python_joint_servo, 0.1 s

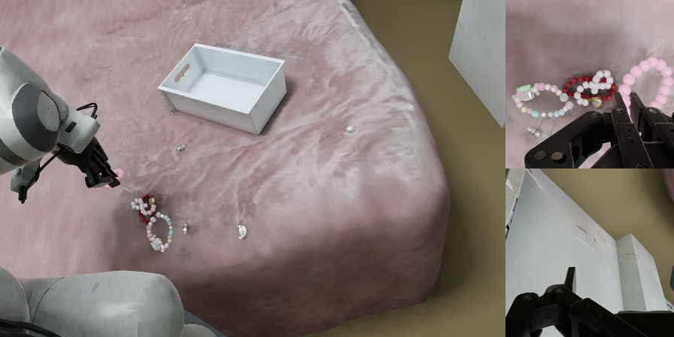R joints -4 -64 -7 -160 -4 127 -9, 350 -363 384, 50 -1 -86, -1 100 -2, 88. L joints 32 -14 26 -158 9 146 88, 218 627 109, 2 0 -100, 64 77 2, 12. Camera 80 -1 696, 38 47 -80, 50 -83 -25
right.servo_j([-0.077, -1.109, -0.120, -2.800, -0.066, 2.224, -0.163])
right.gripper.move(0.088)
left.servo_j([0.558, -0.238, 0.456, -2.761, 0.152, 2.540, 1.544])
left.gripper.move(0.012)

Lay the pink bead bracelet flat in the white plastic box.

left.servo_j([0.570, -0.253, 0.444, -2.742, 0.175, 2.493, 1.514])
left.gripper.move(0.000)
